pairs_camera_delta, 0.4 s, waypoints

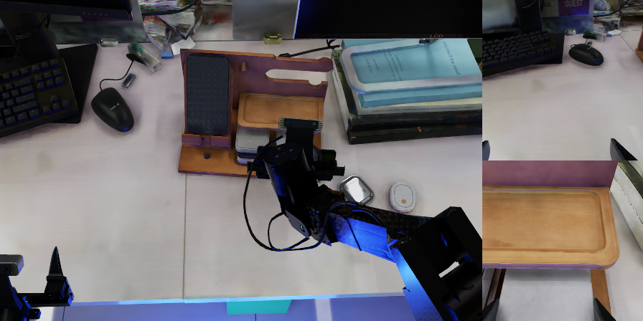R 100 -21 936, 6 -49 87, 100 6 -3, 68. L -330 145 755, -3 -72 69, 100 1 6, 88. Camera 854, 1 -49 -87

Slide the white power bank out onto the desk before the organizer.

R: position x=+1 y=-6 z=-6 rotation rx=+1.2 ry=+0.0 rz=+1.1 grip=-21 | L: position x=+0 y=+0 z=+0
